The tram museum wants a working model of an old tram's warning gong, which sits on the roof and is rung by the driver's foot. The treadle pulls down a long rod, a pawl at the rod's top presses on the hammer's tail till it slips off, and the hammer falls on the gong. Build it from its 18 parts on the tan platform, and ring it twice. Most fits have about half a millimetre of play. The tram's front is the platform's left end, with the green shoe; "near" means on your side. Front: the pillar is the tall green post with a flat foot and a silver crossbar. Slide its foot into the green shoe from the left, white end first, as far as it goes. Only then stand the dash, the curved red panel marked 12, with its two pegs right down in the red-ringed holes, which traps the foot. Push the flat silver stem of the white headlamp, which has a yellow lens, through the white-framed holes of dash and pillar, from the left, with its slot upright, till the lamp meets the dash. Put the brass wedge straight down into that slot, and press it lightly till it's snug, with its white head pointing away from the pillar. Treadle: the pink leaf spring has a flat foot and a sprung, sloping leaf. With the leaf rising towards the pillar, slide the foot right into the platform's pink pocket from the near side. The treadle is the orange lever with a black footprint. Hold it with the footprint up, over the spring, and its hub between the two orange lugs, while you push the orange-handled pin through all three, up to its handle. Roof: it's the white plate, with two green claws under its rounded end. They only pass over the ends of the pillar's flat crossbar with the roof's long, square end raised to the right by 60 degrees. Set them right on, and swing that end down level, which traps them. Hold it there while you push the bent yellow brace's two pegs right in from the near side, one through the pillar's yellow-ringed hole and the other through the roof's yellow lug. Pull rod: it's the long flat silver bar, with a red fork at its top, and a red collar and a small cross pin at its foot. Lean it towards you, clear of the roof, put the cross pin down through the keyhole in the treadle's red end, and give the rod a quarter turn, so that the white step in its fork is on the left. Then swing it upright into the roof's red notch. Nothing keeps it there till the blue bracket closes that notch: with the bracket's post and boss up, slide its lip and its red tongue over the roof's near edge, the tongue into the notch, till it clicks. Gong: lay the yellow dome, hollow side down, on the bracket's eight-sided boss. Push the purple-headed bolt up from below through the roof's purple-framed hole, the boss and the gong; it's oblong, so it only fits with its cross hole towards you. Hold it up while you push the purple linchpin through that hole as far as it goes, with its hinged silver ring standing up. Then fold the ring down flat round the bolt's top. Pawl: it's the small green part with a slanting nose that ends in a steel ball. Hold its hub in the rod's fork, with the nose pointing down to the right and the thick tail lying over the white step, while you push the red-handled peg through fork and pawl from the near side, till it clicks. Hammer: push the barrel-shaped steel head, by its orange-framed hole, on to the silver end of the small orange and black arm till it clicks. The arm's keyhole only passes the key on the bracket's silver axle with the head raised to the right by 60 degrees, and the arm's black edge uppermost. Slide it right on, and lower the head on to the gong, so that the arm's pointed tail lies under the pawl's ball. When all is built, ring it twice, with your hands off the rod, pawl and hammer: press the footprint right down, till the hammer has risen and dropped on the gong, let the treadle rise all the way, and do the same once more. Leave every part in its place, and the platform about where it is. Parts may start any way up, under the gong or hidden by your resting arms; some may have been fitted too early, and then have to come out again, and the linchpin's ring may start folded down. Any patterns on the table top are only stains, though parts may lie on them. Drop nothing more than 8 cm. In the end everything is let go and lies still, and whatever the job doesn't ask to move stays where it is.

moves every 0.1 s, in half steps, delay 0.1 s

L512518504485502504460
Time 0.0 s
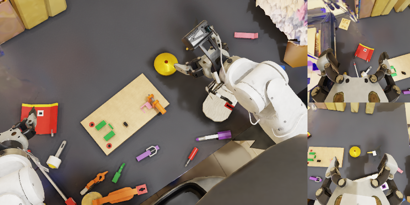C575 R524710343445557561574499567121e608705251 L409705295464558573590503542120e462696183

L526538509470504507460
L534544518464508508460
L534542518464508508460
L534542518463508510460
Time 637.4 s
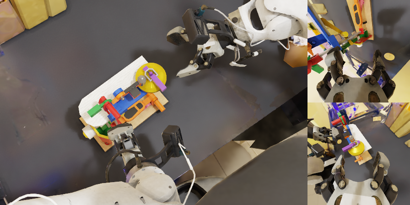C575 R512684324414547481485513598090e629619303 L479707278466575556529565430089e445606227

R530512517497530480500 L461494468505472476500
R530514517496530482500 L464494468505472476500
R528518516499530482500 L463494470505472476500
R528520516497532480500 L462492474506472475500
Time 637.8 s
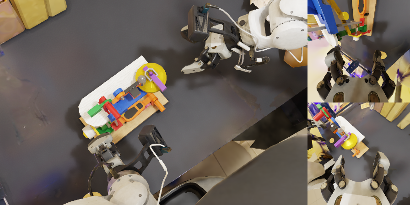C575 R518688329419559500510515598090e635620299 L471706272468579553553561441089e434608215

R529522514497530480500 L458494479506472475500
R531526516497530480500 L456496485506470475500
R529530514497530480500 L453500490505470476500
R529532514497530480500 L451500496507472478500
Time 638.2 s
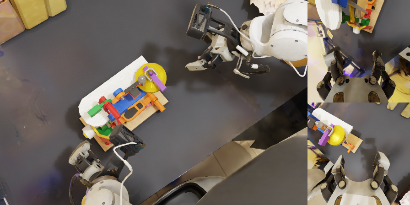C575 R524694333431571516535513593090e637619298 L463705269471582550573552456089e425612200

R529536514497530480500 L443502502508470476500
R529540514496530479500 L440502507506470475500
R529542514496530479500 L436504512505470476500
R529542514497530478500 L435504517507470478500
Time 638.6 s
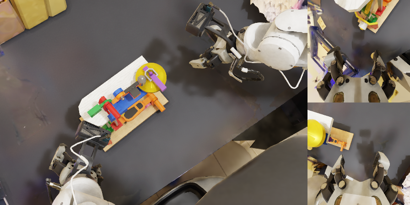C575 R531701337448580529558508581090e632616300 L451706270476585548588539475089e420617187

R529544514497528478500 L435504517508470476500
R528544516496528479500 L435504517508470476500
R517528510498518489500 L434504515507470478500
R504510501 L435504514507470478500
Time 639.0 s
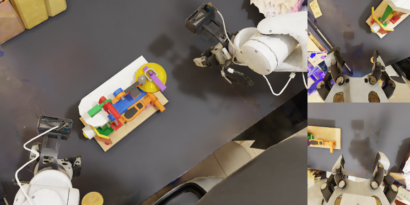C575 R536709340465587535572502569090e626614304 L439707273481586547597524496089e418621178

L439504515506474479500
L449504512506478482500
L457502510505482486500
L474502505503488492500
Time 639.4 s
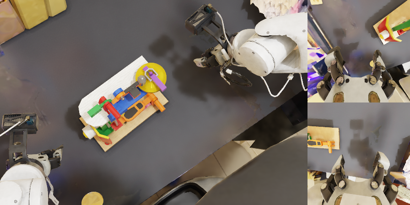C575 R536709340465587535572501569090e625614304 L429708276485587548599511512089e418624175

L479500504502490494500
L482502504502490491500
L478500506503492492500
L482500504502492494500
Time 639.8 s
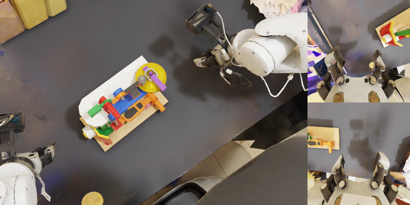C575 R536709340465586536572501569090e625614304 L425708277486587548598506518089e418625174

L483500502501492496500
L484500505501494496500
L484500505502494494500
L486500505504494495500
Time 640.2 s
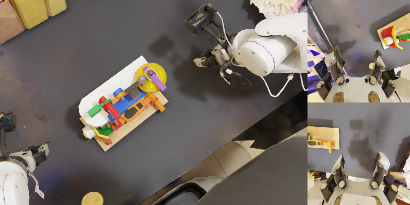C575 R536709340465586536573501569090e625614304 L422708277487587548597502523089e418625174

L493500502
hold
hold
hold
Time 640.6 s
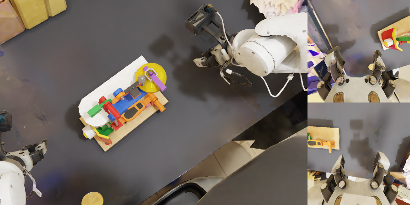C575 R536709340465586536573501569090e625614304 L422708278487587548597501524089e418625173

hold
hold
hold
hold
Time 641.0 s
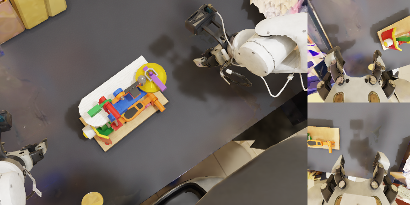C575 R536709340465587536573501569090e625614304 L422708278487587549597501524089e418625173

hold
hold
hold
hold
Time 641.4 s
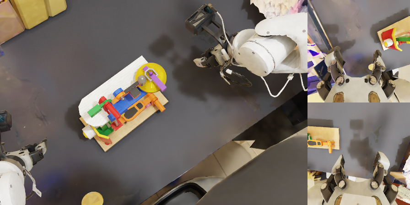C575 R536709340465587536573501569090e625614304 L421708278487587549597501524089e418625173

hold
hold
hold
hold
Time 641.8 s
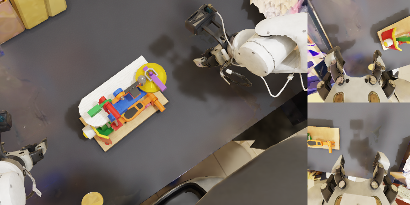C575 R536709340465587536573501569090e625614304 L421708278487587549597501524089e418625173

done
